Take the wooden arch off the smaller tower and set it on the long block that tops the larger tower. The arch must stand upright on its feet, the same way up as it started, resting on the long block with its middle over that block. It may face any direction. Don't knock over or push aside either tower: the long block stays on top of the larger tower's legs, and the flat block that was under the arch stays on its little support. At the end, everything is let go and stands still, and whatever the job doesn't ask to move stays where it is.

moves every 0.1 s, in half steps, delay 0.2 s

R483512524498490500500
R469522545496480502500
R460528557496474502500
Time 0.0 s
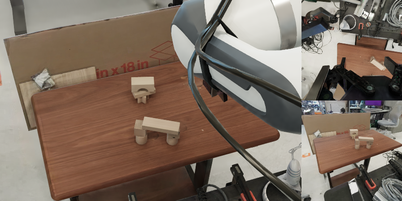C547 R541650398518598514411522459088e556569273

R454532571494470502500
R450532581492466502500
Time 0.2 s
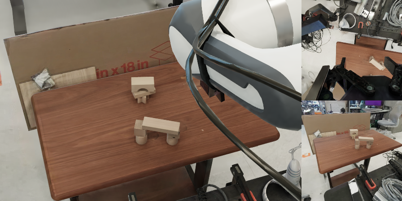C547 R539651399517598514413521455088e556567275

R448534589492464504500
R458526575492472502500
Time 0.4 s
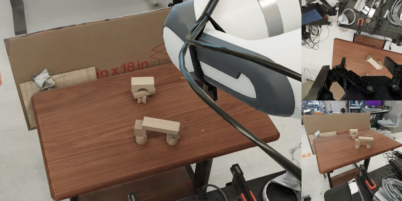C547 R535655404515598514417521448088e556564282

R458528577492472504500
R454528581492470504500
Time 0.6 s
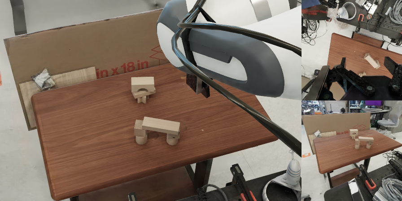C547 R531658409514598513422519441088e555561289

R448530587494466504500
R454524573494472504500
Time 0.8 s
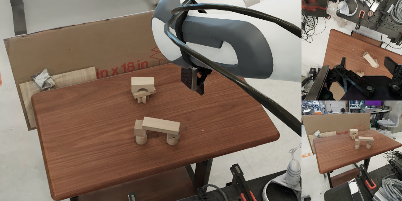C547 R529660414513598513426518436088e554560296

R452528573494472504500
R450532577494468506500
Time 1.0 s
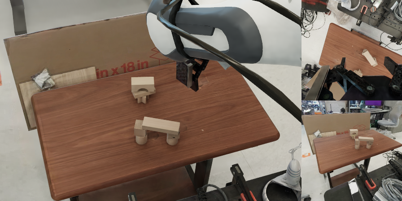C547 R526662418512598512431517430088e552558302

R446534585494466506500
R456528571494472506500
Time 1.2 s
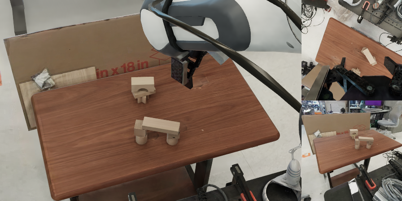C547 R523664421511599512434516427088e551558307

R454532575494472504500
R452534579494470504500
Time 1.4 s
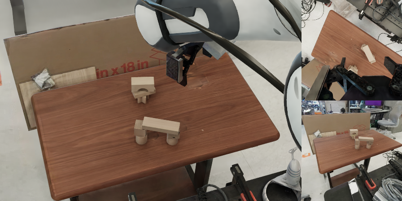C547 R520666426510599511440515422088e549557313

R446538587494466506500
R454530573494472504500
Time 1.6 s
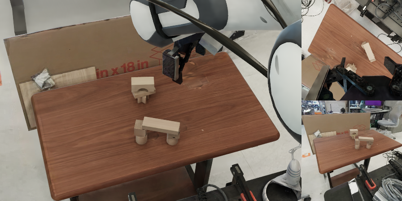C547 R517669430509599510445513418088e547558319

R454534575494472504500
R452538579496470504500
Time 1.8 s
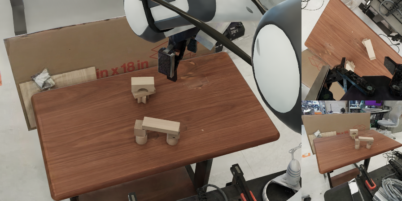C547 R514672434507599509451511413088e545558325

R446542585496466506500
R456534571496472506500
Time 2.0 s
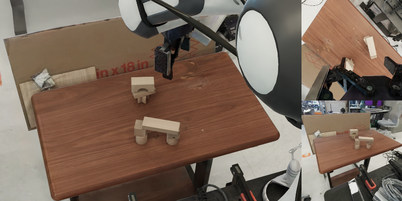C547 R511674438507599507457510410088e542560331

R456538573496472504500
R452542577496470504500
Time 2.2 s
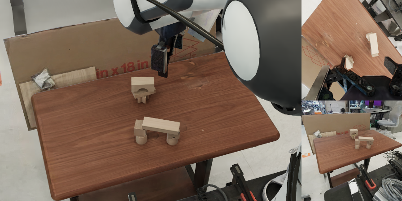C547 R507678444505600506465508407088e539562338

R446546583496466506500
R452538569496472506500
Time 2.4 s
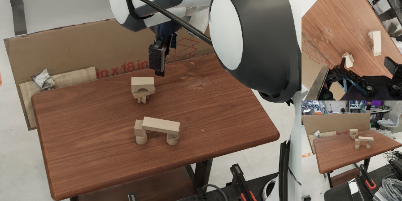C547 R505681448505600505471506404088e537564343

R454544571496470506500
R454550571496468506500
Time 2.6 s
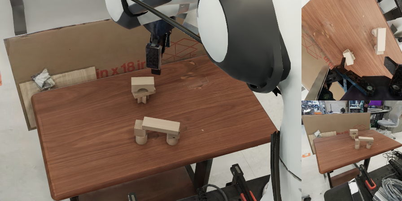C547 R503684451504600504477505403088e535566347

R454552573494468506500
R462546563496474504500
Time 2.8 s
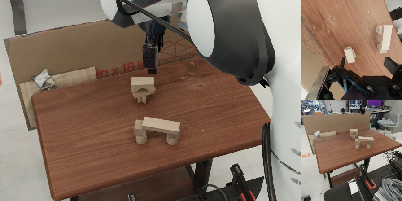C547 R499688456503600503486504401088e533569353

R468546555496478504500
R475542543496482504500
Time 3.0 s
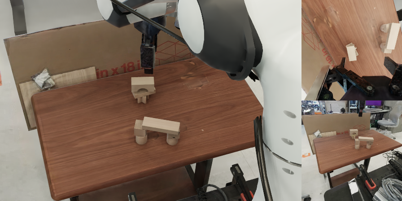C547 R497691459502600503491503400088e531572357

R479536535496486504500
R481530530498488506500
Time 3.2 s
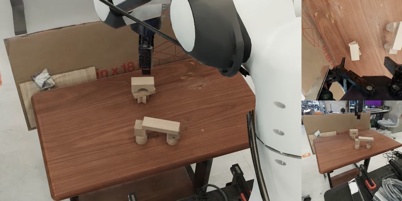C547 R495695462502600502496502400088e530575361

R483524526498490506500
R485518524498492506500
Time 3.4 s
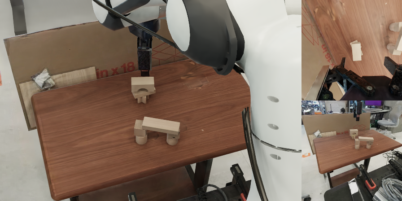C547 R494699463502600501499501400088e529577363

R487514524500494504500
R487514522500494504500
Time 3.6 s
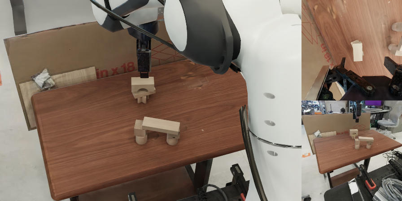C547 R494701464502600500501500400088e528579365

R487512522500494504500
R487514520500492504500
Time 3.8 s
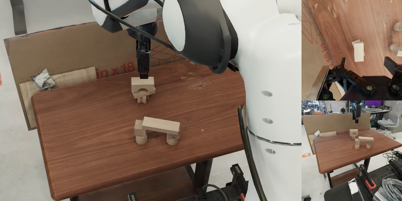C547 R493703465502600500502500400088e528580367

R489508520500494504500
R492504516500496504500
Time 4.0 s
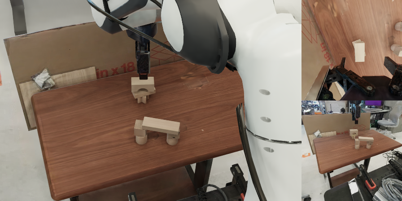C547 R493704465502600499503499400088e528581367

R492498516502496504500
R494496514502496504500
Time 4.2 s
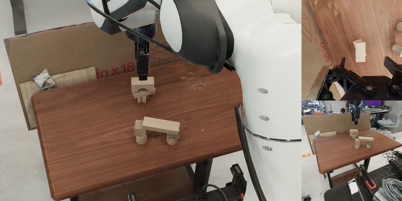C547 R492705466502600499503499400088e527582368

R494494512502496504500
R494494512
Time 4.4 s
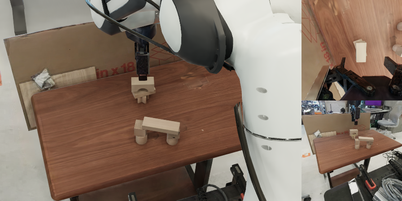C547 R492705466502600499504499400088e527582368

R496496510
R496498508
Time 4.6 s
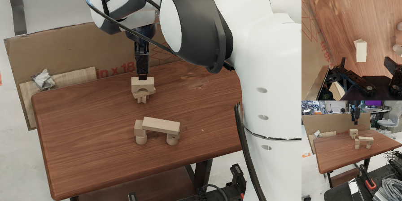C547 R492705466502600499504499400088e527582368

R496500504
R498502502
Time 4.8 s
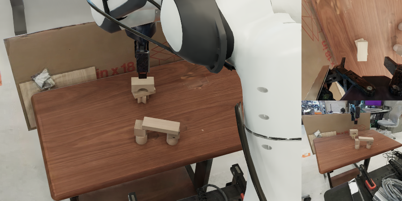C547 R492704467501600500505500400088e528582369

hold
hold
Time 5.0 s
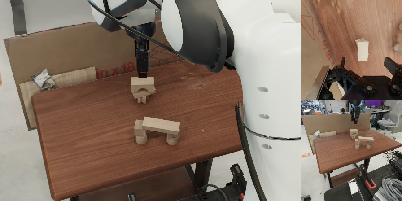C547 R492704468500600500505500400088e528583369

hold
hold
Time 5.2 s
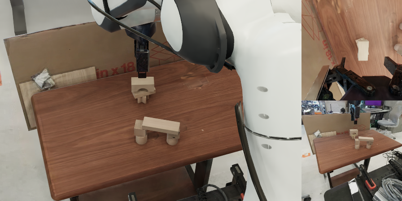C547 R491705468500600500505500400088e528583369

hold
R500526496
R500554494502498502500
R502582494
R502598492
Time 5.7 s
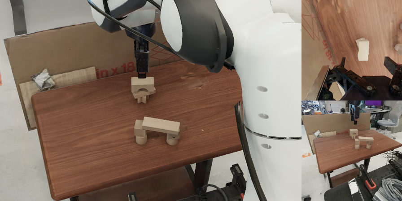C547 R491705468500600500505500400088e527583369

R504580488
R504556486498500498500
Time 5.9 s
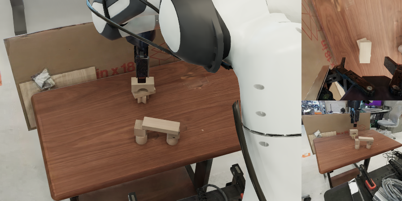C547 R491713468500600501506501400088e527586372

R504524488498500498460
R502504492498500498460
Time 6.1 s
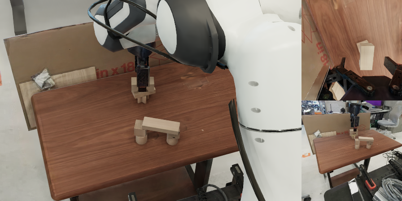C547 R491718467500600501506501400088e526588374

R502494496500500500460
R502492496500500500460
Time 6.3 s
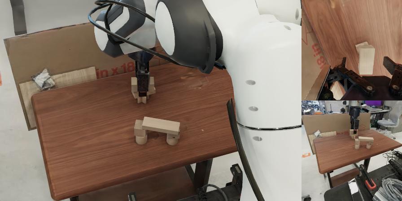C547 R492721467500600500506500400080e526590374

R502494496500500500460
R502494496500500500460
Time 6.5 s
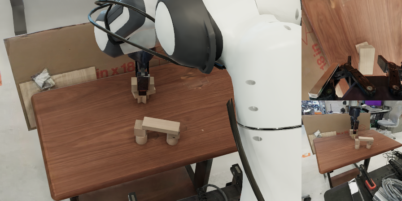C547 R492721467500600500506500400059e526590375

R502494496500500500460
R502494496500500500467
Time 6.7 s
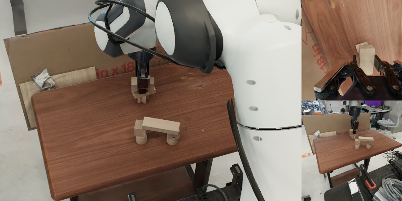C547 R492721467500600500506500400039e526590375

R502494496500500500471
R502494496500500498471
